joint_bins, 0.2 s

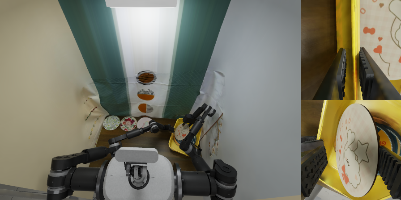R joints 142 -98 -54 -79 -22 131 -36, 517 -362 152, -7 30 -95, 10 -95 -31, 56. L joints -120 -115 156 -59 -31 51 -49, 484 -241 71, 8 -69 -71, -30 -70 65, 13. Camera -109 -58 1276, 63 3 -77, 4 -100 -1

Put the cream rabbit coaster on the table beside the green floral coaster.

127 131 122 128 139 130 137 171 128 128 128 128 128 128 128 0
